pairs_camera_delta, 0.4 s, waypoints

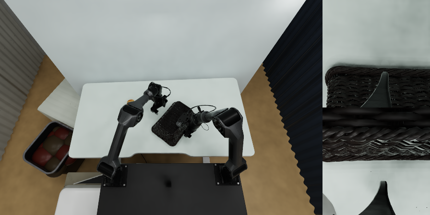R 185 153 1153, -4 45 89, 63 -69 37, 70. L -10 12 1214, 9 54 84, 63 -68 38, 70. Camera 1144, -1 -47 -88

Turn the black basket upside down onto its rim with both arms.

R: position x=+0 y=+2 z=+0 rotation rx=-0.4 ry=-0.2 rz=-0.8 grip=-1 | L: position x=+2 y=+4 z=+4 rotation rx=-0.2 ry=-0.1 rz=+0.2 grip=+1
